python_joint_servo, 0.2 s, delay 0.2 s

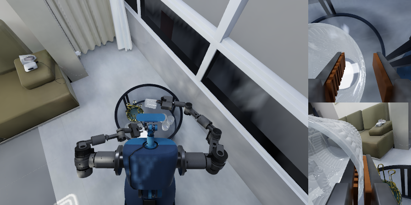R joints -157 -68 53 -1 48 -94, 499 -30 417, 15 99 -8, 94 -17 -31, 3. L joints 5 61 -85 -46 24 5, 339 97 82, 25 -60 -76, -94 -34 -4, 27. Camera -93 0 1500, 47 -2 -88, 1 -100 2
right.servo_j([-2.743, -1.193, 0.927, -0.013, 0.844, -1.644])
right.gripper.move(0.003)
left.servo_j([0.081, 1.065, -1.484, -0.798, 0.421, 0.090])
left.gripper.move(0.027)

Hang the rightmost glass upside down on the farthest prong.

right.servo_j([-2.743, -1.205, 0.923, 0.010, 0.838, -1.653])
right.gripper.move(0.000)
left.servo_j([0.081, 1.065, -1.484, -0.799, 0.419, 0.091])
